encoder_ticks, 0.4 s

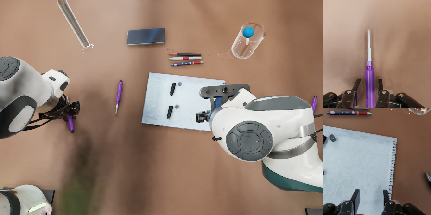R joints 45 16 15 -130 -53 143 96, 332 -76 96, 43 -7 -90, 8 -99 12, 39. L joints -6 3 -9 -168 7 171 -40, 312 441 14, -1 0 -100, 32 -95 0, 28. Camera 111 90 748, 33 2 -94, 6 -100 0
2556,2234,2220,570,1445,3676,3138,39,1979,2081,1950,133,2128,3989,1597,28

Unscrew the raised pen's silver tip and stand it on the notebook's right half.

2454,2157,2241,448,1593,3776,2899,38,1970,1978,1930,117,2027,3909,1668,28
